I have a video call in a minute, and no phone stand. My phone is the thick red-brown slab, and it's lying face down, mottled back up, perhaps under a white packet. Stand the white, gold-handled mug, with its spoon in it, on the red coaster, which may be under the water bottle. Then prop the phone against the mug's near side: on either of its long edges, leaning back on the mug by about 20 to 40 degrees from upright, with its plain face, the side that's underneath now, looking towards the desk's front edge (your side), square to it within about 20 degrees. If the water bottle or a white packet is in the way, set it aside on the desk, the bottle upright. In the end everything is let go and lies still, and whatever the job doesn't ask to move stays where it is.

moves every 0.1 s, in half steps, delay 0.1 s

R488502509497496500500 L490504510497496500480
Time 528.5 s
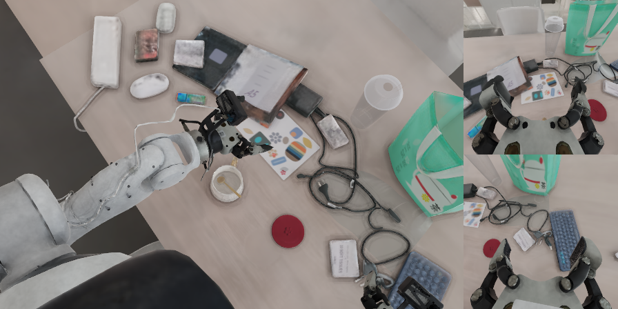C573 R588714240554560559573503431121e504706151 L518708334585526545548497412121e397698263

R476506517494492501500 L481508518495492503480
R458508531492486501500 L464514536489488507487
R446510539489482501500 L455514544487484507500
R448508540489482501500 L455512544489484507500
R448508540490482500500 L457514542489484507500
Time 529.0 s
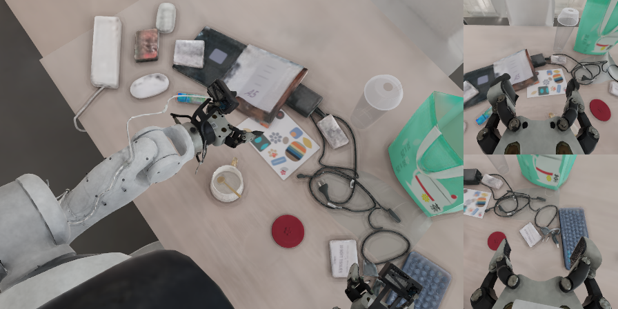C573 R579717246547565560579499439121e505706152 L511711341579534551556493417101e397698262

R444510542489482501500 L451516546487482507500
R439512546488480503500 L450516550487480507500
R458506534492486501500e523500510 L467508535492488504500
R460508532492486501500e524498509 L467508535492488504500
R450512537489482501500 L457516542488484509500
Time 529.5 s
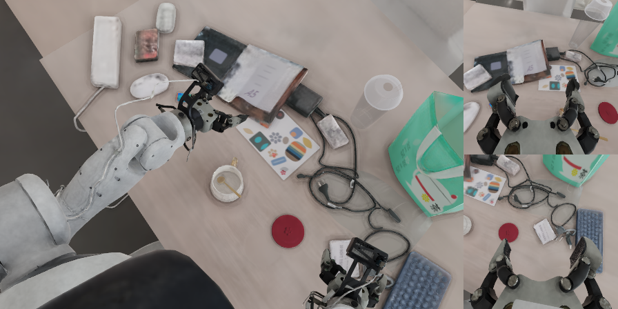C573 R566719255537572559587496451121e508707156 L500715351570543557567489426101e397698263

R440514544489480501500 L449516552487482507500
R458508534492486501500 L467508535492488504500
R458508534492486501500 L466510537492486507500
R452510539489484501500e525498530 L459516542488484509500
R439512546488480503500e528496535 L451516553487482507500
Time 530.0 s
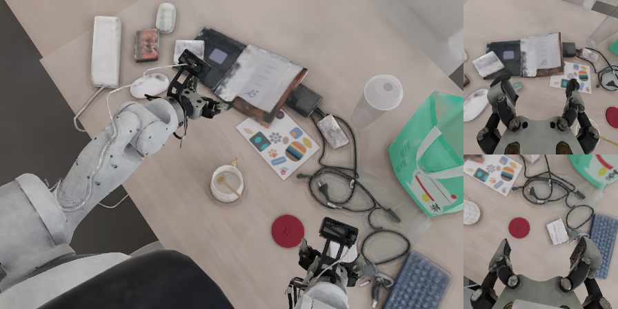C573 R554723264528578557593493464121e512707162 L490719360559554560577487437101e399699266

R460508532492486501500 L466510537491488505500
R458508534493486502500 L466508537491486505500
R448512538489482501500 L458514544488484506500
R439512546489480501500 L449516552487482507500
R460506532492486501500e524492531 L464510536491488505500
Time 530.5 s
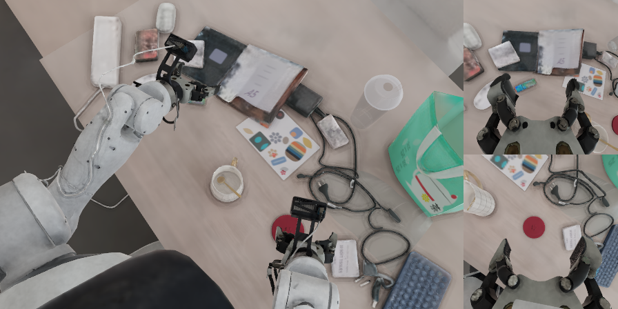C573 R541726273518583553597492479121e516706170 L479722371547563561585485450101e401699272

R460508532492486501500e567478525 L467508535493488505500
R453512537489484501500 L459514542489484507500
R447514542486480499500 L450516550487480507500
R465506528491486498500e557468537 L466508537491486505500
R468506528492486497500 L466510537491488505500
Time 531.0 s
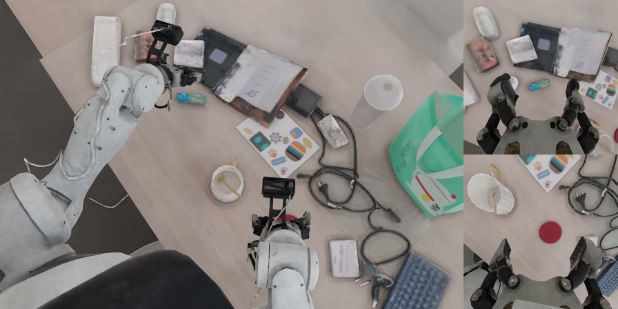C573 R528729282508588547600494493121e529700180 L469726380535572560592486463101e404699279

R454512535488482499500 L458514544489484507500
R437514545486478502500e524464570 L449516552488480509500
R464506533490486500500 L466510537491488505500
R464506533493488499500 L464510536491488505500
R452512536489484501500e504470559 L457514542487484507500
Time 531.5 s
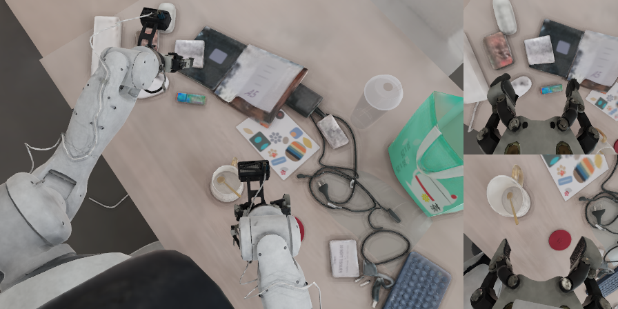C573 R517731290502592540600494507121e534694192 L460729390524579557596489475101e406697288

R437514542488480503500e503460571 L450516550487482507500
R467506532491486498500 L466508537492488504500
R467506530493488499500 L464510536491486505500e495478542
R457510532490486500500 L455516544487482507500e498470554
R446512536489482501500e488456564 L446516552486480512500
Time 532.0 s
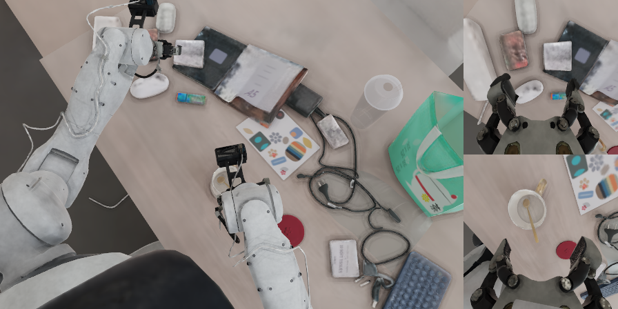C573 R506734298496595531598497521121e533688205 L449733400512585551599492490101e407693298

R469506524494490501500e508456545 L468510531491488505500
R492502517495494496500 L474518530492490504500
R489504514496494499500 L466534537489488504500
R482504514496494499500 L464532540489486507500
R491502508e512468520 L477534530493492505500e512476533
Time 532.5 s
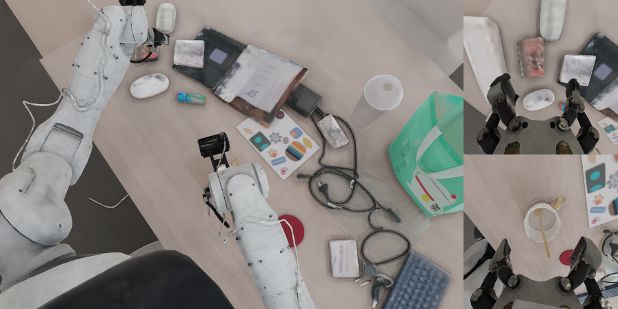C573 R498736303492596525596500529121e531681214 L440739409501590543600498502101e411687308

R498500503e524466514 L490534520e510484520
R512500501 L490534513496496502500
R508502499 L495528509
L498522509
Re519474508 L498516506
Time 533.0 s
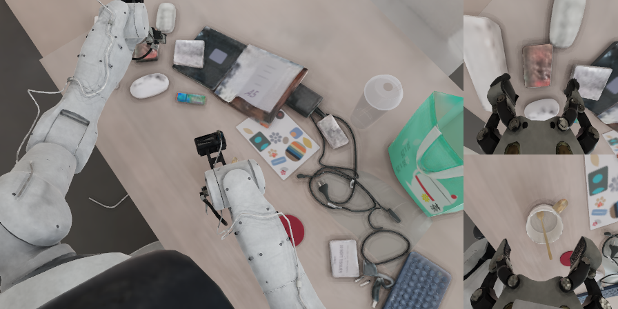C573 R497736304492597525595500531121e533676217 L437746413498591541600500506101e414684313

Re521468509 L500514503
R510498503 L502514501
L502514501
L502514501
R496502499e517472508 L503514502
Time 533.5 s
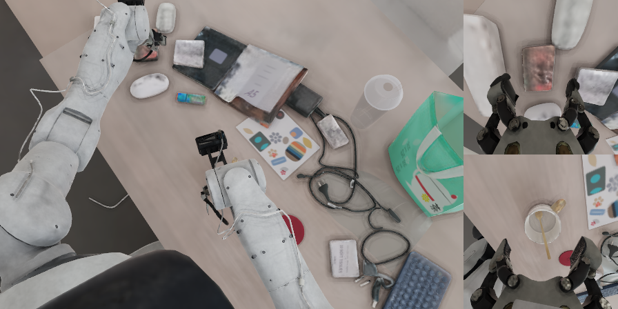C573 R498736304493597525595499530121e535673218 L436750414497591541600500506101e415683314

Re518468509 L502510501
R509498502 L503504500
hold
hold
hold
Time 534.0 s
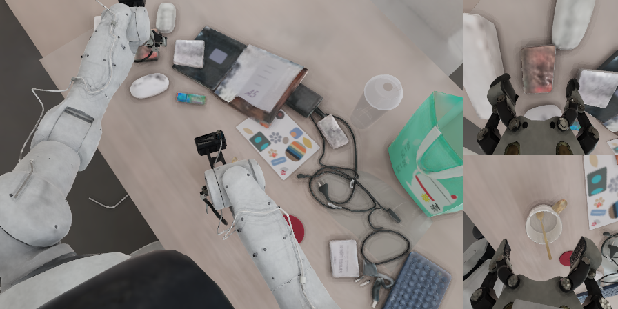C573 R497736304493597525595499531121e536670219 L436751415498591541600500506101e416683314

hold
hold
hold
hold
hold
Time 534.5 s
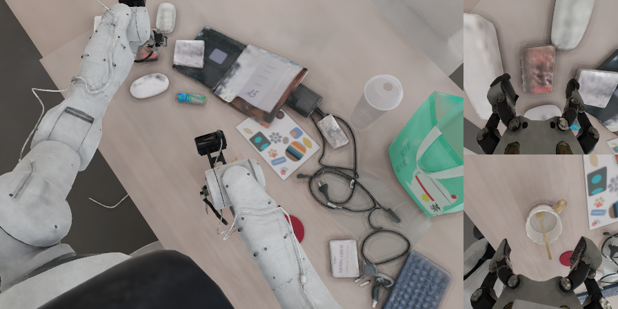C573 R497736304493597525595499530121e537669219 L436751415498591541600500506101e416683314

R500512503
R501524506
R496534505
R492534507
R493530505
R493524505e492498507
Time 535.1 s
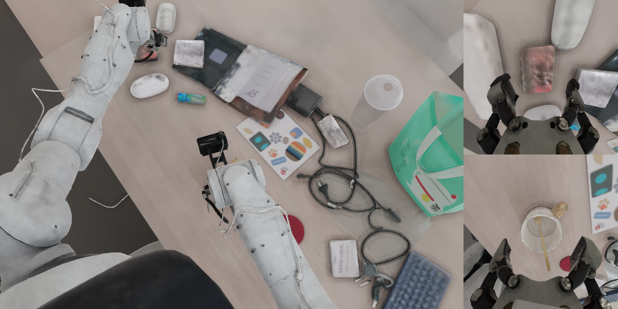C573 R498742306493597525595499530121e535671220 L436751415498591541600500506101e416683314

R495520503e495496506
R498512503
R498510503
R495510503
R493514502
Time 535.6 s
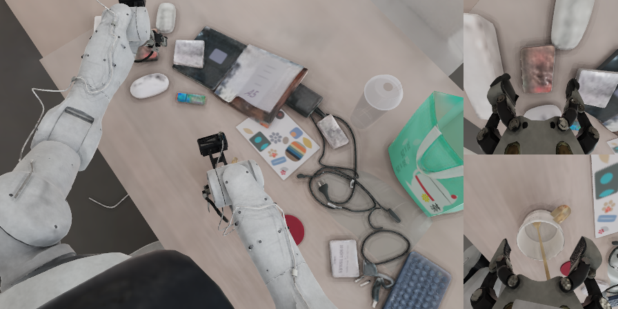C573 R498746307493597525595499530121e533671221 L436751415498591541600500506101e416683314

R493514502
R493512502
R494506501
R494502501
R496500499
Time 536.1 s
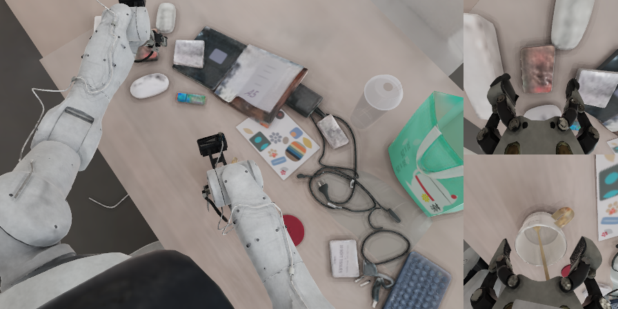C573 R497748307493597524595499530121e532671221 L436751415498591541600500506101e416683314

R496500499
R496500499
R496500499
R496500499
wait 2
R499500502502500501460
R500500500502500501460
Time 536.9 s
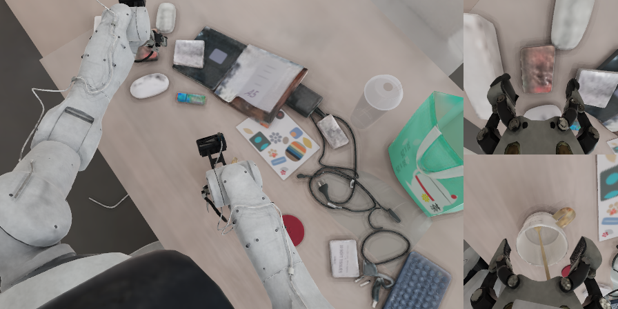C573 R497748307493597525595500530115e532672221 L436751415498591541600500506101e416683314

R500500500500500500460
R500500500499500502460
R502500501500500500460
R502500501500502500460
R500488500
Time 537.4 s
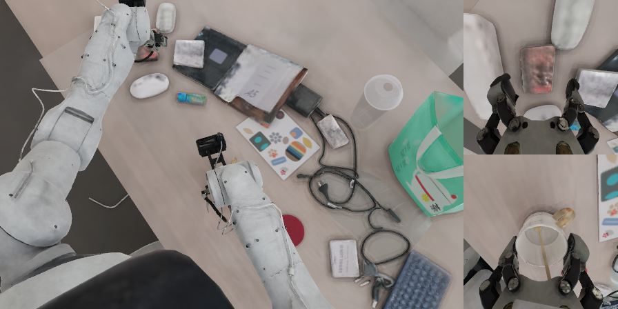C573 R497748307492597525595500530090e532671221 L436751415498591541600500506101e416683314

R501476498
R513460493502496501490
R527450485502492501490
R545462472502490501490
R554474464503488500490
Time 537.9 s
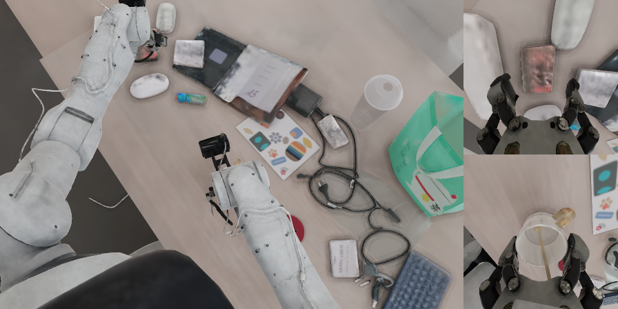C573 R500742304491597524594501533090e537670218 L436751415498591541600500506101e416683314

R550486465501490498490
R550490465500488500490
R552492462502486501490
R561494461503488500490
R558492462500488500490e545476456
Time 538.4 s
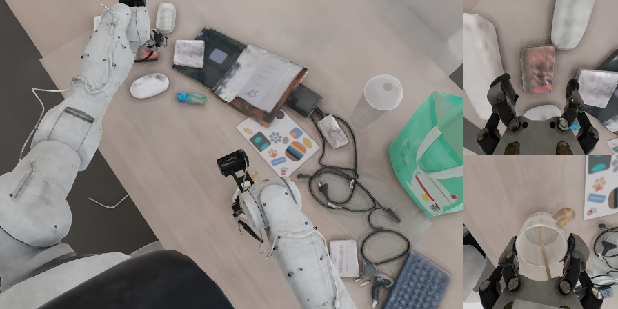C573 R513740294488597523590500544090e549668208 L436751415498591541600500506101e416683314

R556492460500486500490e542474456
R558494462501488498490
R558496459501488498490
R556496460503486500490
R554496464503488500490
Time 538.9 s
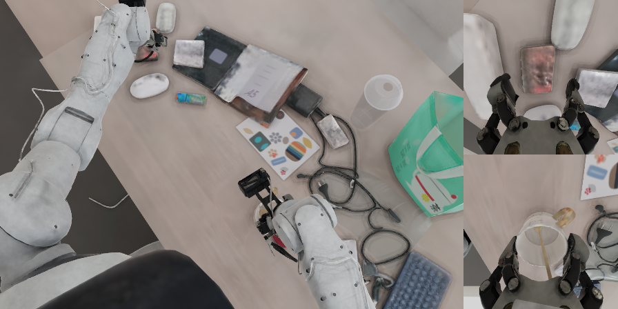C573 R526740283485597521584501555090e558664197 L436751415498591541600500506101e416683314

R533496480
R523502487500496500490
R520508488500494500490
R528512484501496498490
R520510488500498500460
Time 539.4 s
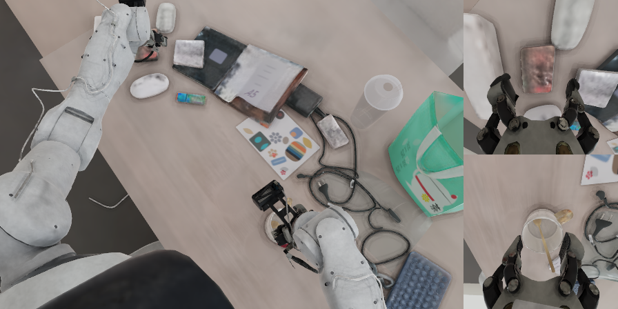C573 R534740278484596521580500560076e561662190 L436751415498591541600500506101e416683314

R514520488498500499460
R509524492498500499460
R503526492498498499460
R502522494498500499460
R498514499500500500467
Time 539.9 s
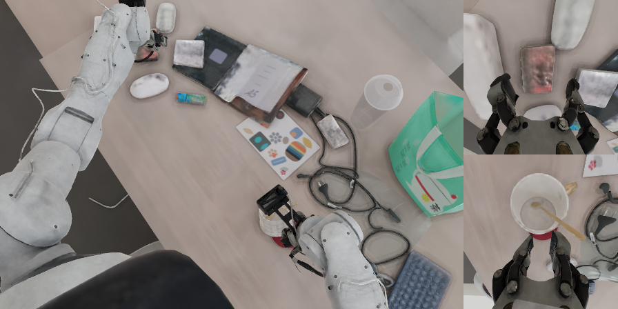C573 R537743276484596521579500561026e562663189 L436751415498591541600500506101e416683314

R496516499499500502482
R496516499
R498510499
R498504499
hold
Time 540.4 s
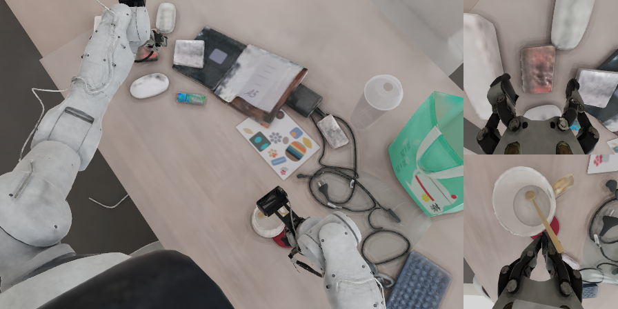C573 R536746276484597521580500560000e561664189 L436751415498591541600500506101e416683314

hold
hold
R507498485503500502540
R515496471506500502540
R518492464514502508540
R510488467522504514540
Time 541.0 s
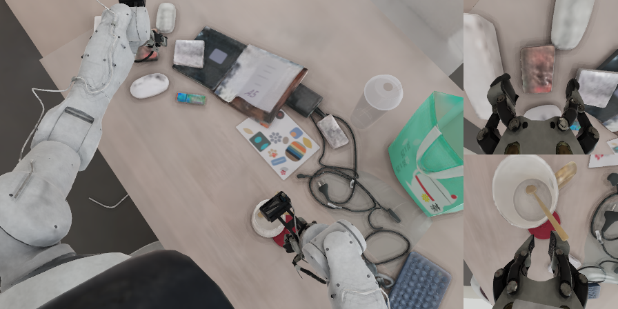C573 R538746273482595524580500561035e563664183 L436751415498591541600500506101e416683314

R505488474525506517540
R498490480526506518540
R493490487528506519540
R491492488528506519536
R488494496528506519522
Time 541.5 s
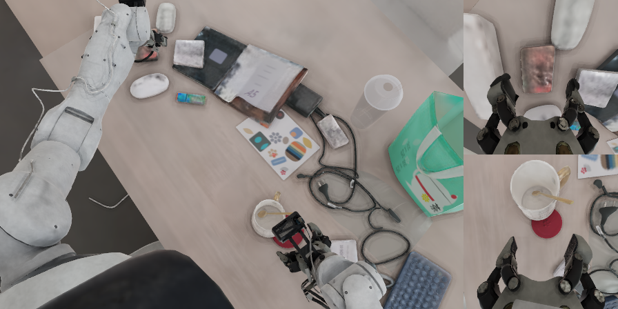C573 R537743269469583547582498557105e564666165 L436751415498591541600500506101e416683314

R484496498528508519508
R483498499526508518500e481526457
R484498498524506519500e480526464
R490500497516504512500
R497502498513504510500
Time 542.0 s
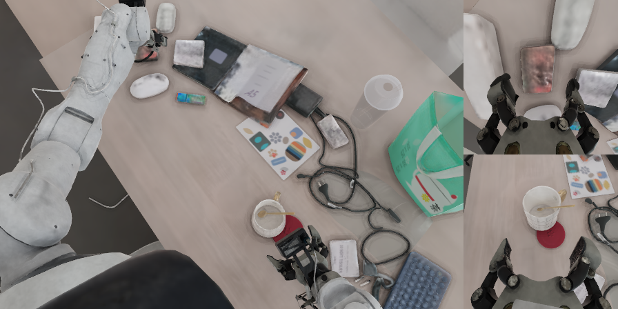C573 R533741269460563566585499552120e560670154 L436751415498591541600500506101e416683314

R493496502519504512500
R494498501519504512500
R496502499513504510500
R497500500511504509500
R500500500508504503500
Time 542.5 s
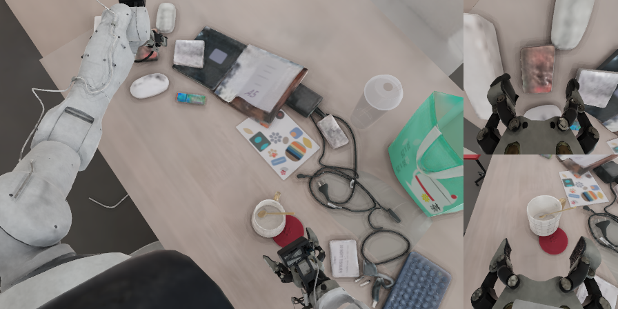C573 R531740270456549575586500550120e558673151 L436751415498591541600500506101e416683314

R504504498
hold
hold
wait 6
R493506512502500501500
R485514526503502502500
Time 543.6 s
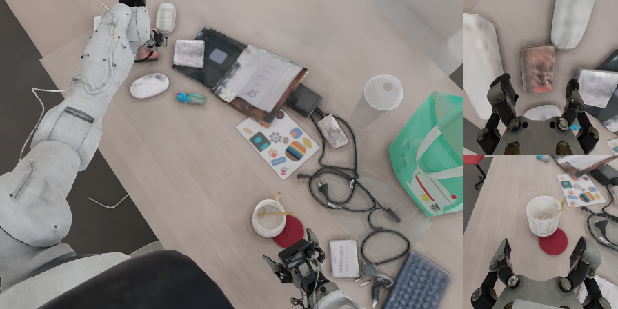C573 R531741270457547577587500549120e557674151 L436751415498591541600500506101e416683314

R476524540503504502500
R474526540503504502500
R474524536
R481522528
R486518524
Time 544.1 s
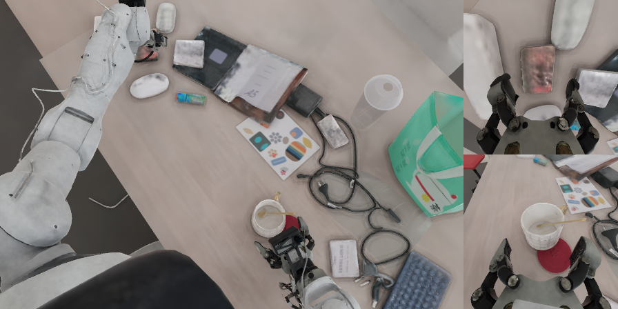C573 R526745279458544580589500546120e555679158 L436751415498591541600500506101e416683314

R488514521
R489512517
R490510513
R495508506
R495508506
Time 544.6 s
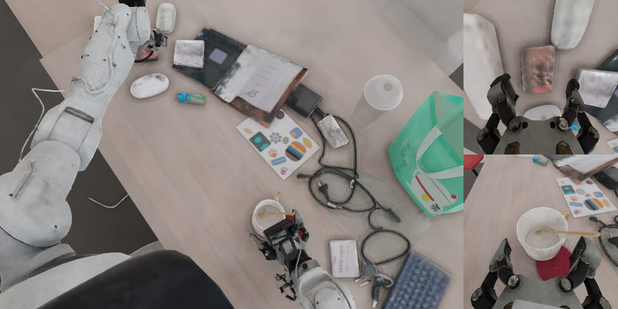C573 R524747283458544580589500546120e554682163 L436751415498591541600500506101e416683314

R494510508
R491508511
R493508509
R496506505e490510503
R497506500e493508499
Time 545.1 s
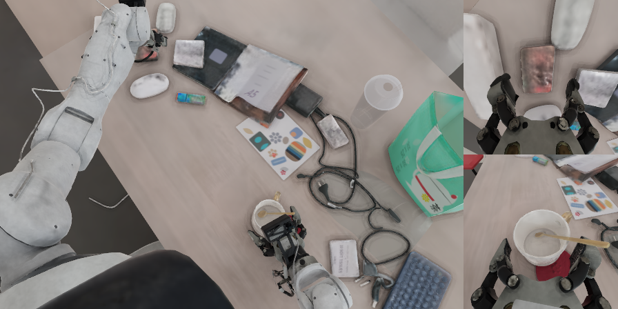C573 R523749285458544580588500547120e553683165 L436751415498591541600500506101e416683314

hold
hold
hold
R499502502500502500460
R500500500500502500460
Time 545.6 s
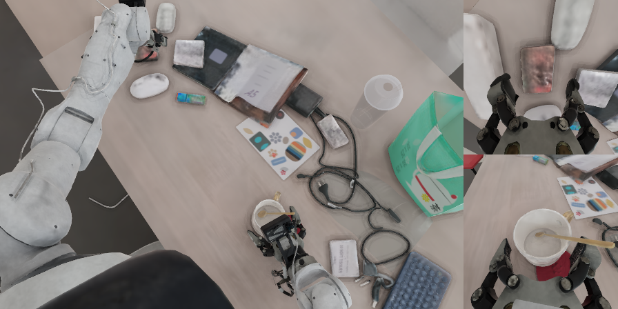C573 R523749285459544580589500546114e552684165 L436751415498591541600500506101e416683314

R497500500499500502460
R497498500502500501460
R500498500502500501460
R500500500500500500460
R503492500502500501490
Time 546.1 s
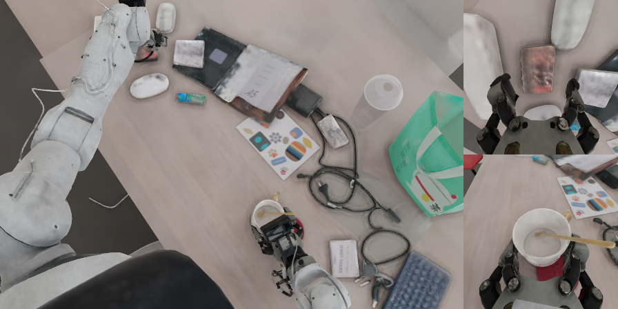C573 R522749285459544580589500546090e552684165 L436751415498591541600500506101e416683314

R506482499506500502490
R508476499508500503490
R510472500510500503490
R506480502507500501490
R503490502
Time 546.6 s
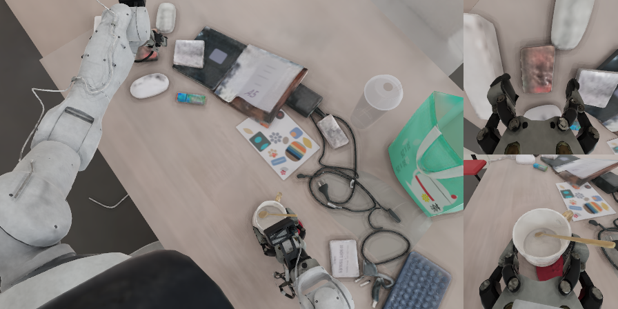C573 R524746284458540581589500546090e553683163 L436751415498591541600500506101e416683314

R500494503
R502494501
R502494501
R502494504
R500496503
hold
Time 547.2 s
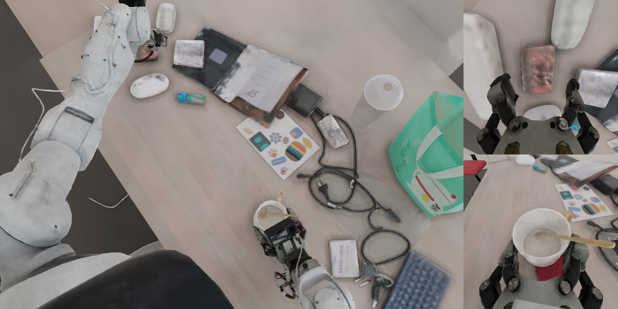C573 R524746284458539582589499546090e553683163 L436751415498591541600500506101e416683314

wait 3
R512500494
R525500487
R542504479502502501490
R544508479
R539508480
R531506483
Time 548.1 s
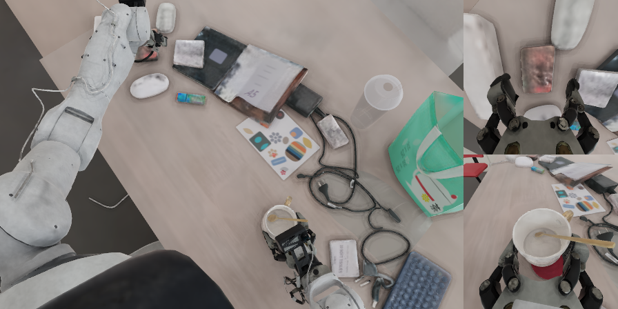C573 R530745281457537582589500546090e554682161 L436751415498591541600500506101e416683314

R521504489
R516508492
R513510493502500501490
R513512493
R511516493
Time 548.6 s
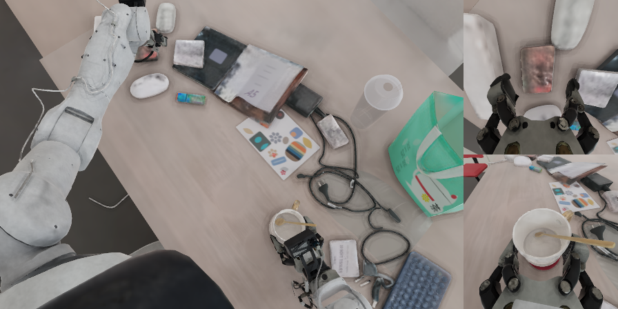C573 R534746279457536583589499546090e554681160 L436751415498591541600500506101e416683314

R505512494
R502514494
R498516496
R498516496
R495510496
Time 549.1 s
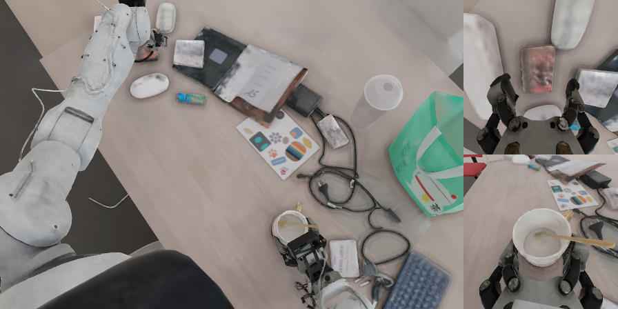C573 R536748279458536583589499546090e554681160 L436751415498591541600500506101e416683314

R497506498
R497506498
R497506498
R498506496
R500506497
R500504497
hold
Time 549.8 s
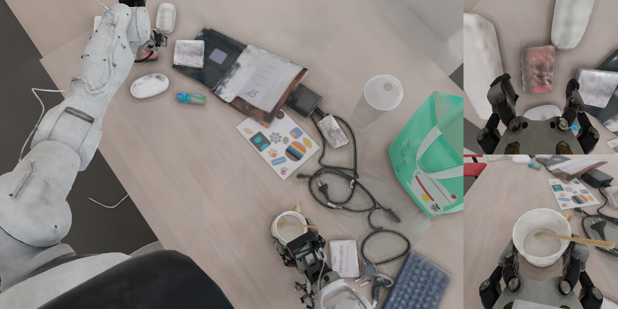C573 R536749278457536583589499546090e554681160 L436751415498591541600500506101e416683314

hold
R500502500500500500531 L496512499
R500502500500500500531 L493522499500504500500
R500502500498500499527 L494532498
R501502498498500499509 L494536498
R509494482 L500530497
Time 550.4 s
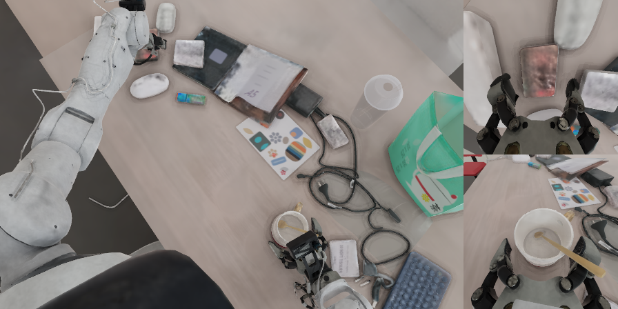C573 R536749278457537583589499546119e554681160 L435756415498591541600500504101e417683314

R517488465 L501520498
R526480454 L502508501
R525474456
R524474463
R519478472
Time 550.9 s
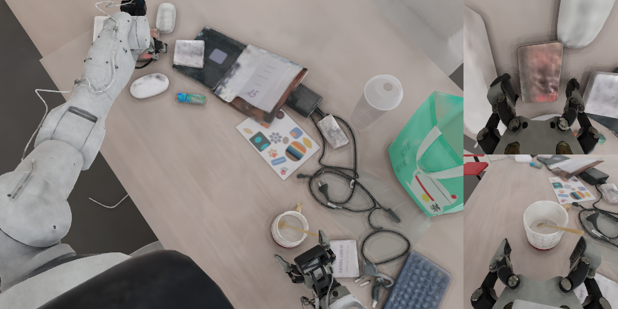C573 R540745269457537582589500546120e555677153 L435759414498591541600500504101e418683314

R516480477
R511486486
R509486492
R508486493
R509486492
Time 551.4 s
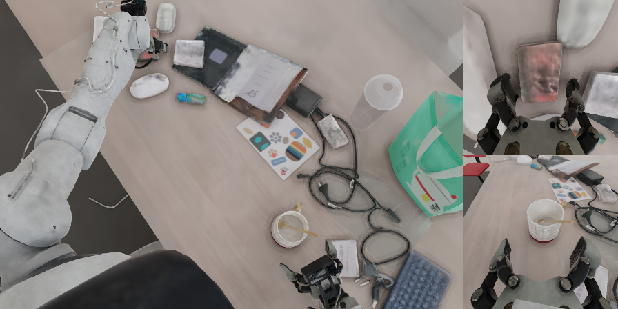C573 R542742265457537583589500546120e556674148 L435759415498591541600500504101e418683314

R509486492
R508486493
R508486493
R508488493
R505492497
